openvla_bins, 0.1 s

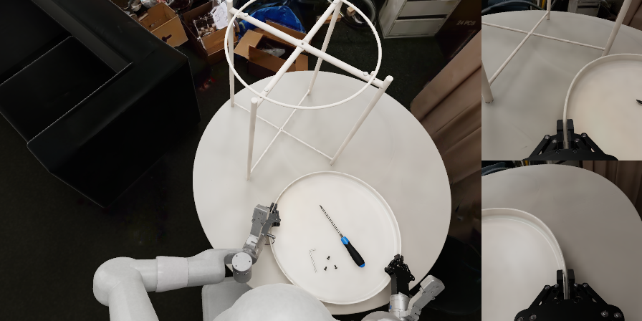R 521 324 1010, 31 -67 68, 90 44 1, 6. L 116 163 1076, 43 -62 66, 90 29 -33, 5. Camera 1113, 0 -39 -92

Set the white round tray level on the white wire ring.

122 128 128 128 127 128 0 122 129 128 128 128 128 0
